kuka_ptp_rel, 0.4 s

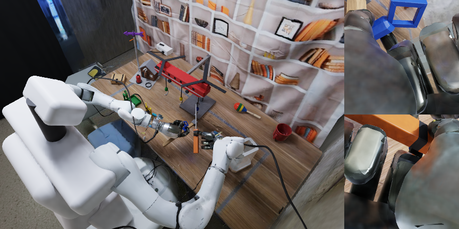R joints -40 -68 -10 -108 37 -59 57, 454 -211 218, -42 85 -32, -48 9 87, 14, tips -39 -150 239, -39 -172 240, -18 -139 143, 9 -133 147, 29 -139 138. L joints 24 42 72 -124 136 -19 -14, 485 -114 145, 95 -5 -30, -5 -100 2, 13, tips -11 163 229, -13 184 229, 1 151 133, 23 148 131, 42 154 122. Camera -56 -562 1185, 42 43 -80, 72 -70 0

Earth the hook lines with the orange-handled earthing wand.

R: PTP_REL {A1 0.16, A2 -0.47, A3 -0.44, A4 0.01, A5 0.69, A6 0.29, A7 -0.39}
R: GRIP(0.0)
L: PTP_REL {A1 -0.56, A2 -3.46, A3 -0.54, A4 2.04, A5 0.63, A6 -1.31, A7 -3.65}
L: GRIP(0.0)
